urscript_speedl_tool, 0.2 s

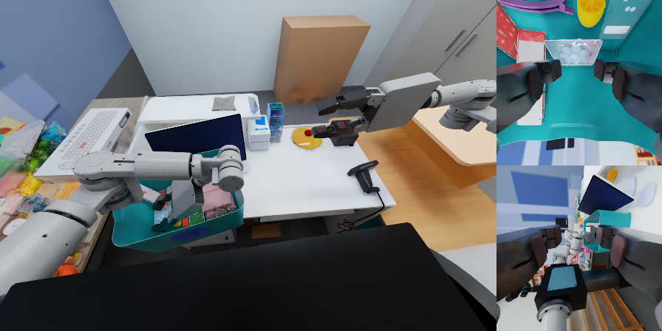R 215 327 400, -98 20 -7, 20 98 1, 83. L -379 669 209, -73 65 -22, 28 -1 -96, 67. Base. Head -9 54. Camera 751, 0 81 58, 100 0 0

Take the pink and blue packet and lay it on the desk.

speedl(in_tool([0.000, 0.000, 0.000, 0.00, 0.00, 0.00]), a=5) # right
rq_move(45) # right
speedl(in_tool([-0.002, -0.011, -0.204, -0.04, 0.48, -0.04]), a=5) # left
rq_move(89) # left
set_base([0.000, 0.000, 0.00])
set_head([0.00, 0.00])
